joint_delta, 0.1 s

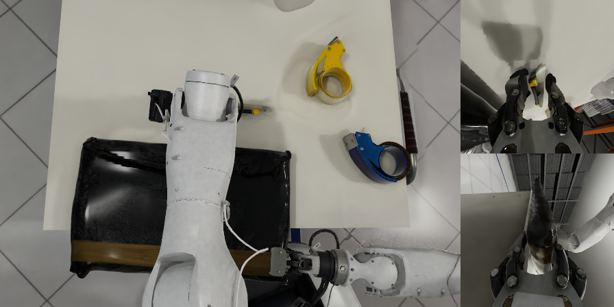R joints -76 -42 22 -119 -157 13 5, 251 60 26, 43 90 0, 0 0 100, 45. L joints -15 -95 51 -31 -137 54 -5, 626 60 28, 25 -13 -96, 86 -42 28, 31. Camera 381 164 864, 14 -13 -98, -35 -94 7

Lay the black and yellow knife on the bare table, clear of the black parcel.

R501499498504500504501527 L503490533513481500478522
